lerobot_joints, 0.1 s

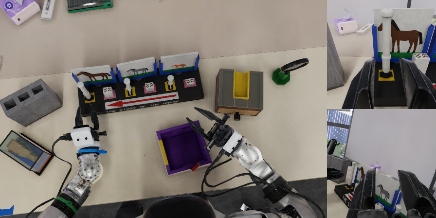R joints -2 -54 18 -24 35 -27 14, 264 -77 207, 60 74 31, 70 -67 25, 26. L joints -12 55 -41 -11 -47 -21 41, 339 202 96, 100 5 -3, 5 -100 0, 28. Camera 70 17 958, 28 -3 -96, -11 -99 0
{"right_j1.pos": -2.2, "right_j2.pos": -54.3, "right_j3.pos": 18.3, "right_j4.pos": -23.5, "right_j5.pos": 34.5, "right_j6.pos": -27.4, "right_j7.pos": 13.7, "right_grip.pos": 32, "left_j1.pos": -12.2, "left_j2.pos": 55.3, "left_j3.pos": -40.9, "left_j4.pos": -10.7, "left_j5.pos": -46.5, "left_j6.pos": -20.8, "left_j7.pos": 40.8, "left_grip.pos": 35}

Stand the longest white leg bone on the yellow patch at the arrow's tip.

{"right_j1.pos": -2.0, "right_j2.pos": -54.4, "right_j3.pos": 18.2, "right_j4.pos": -23.9, "right_j5.pos": 35.0, "right_j6.pos": -27.3, "right_j7.pos": 13.6, "right_grip.pos": 34, "left_j1.pos": -9.8, "left_j2.pos": 57.7, "left_j3.pos": -40.6, "left_j4.pos": -15.1, "left_j5.pos": -45.5, "left_j6.pos": -21.0, "left_j7.pos": 42.9, "left_grip.pos": 36}
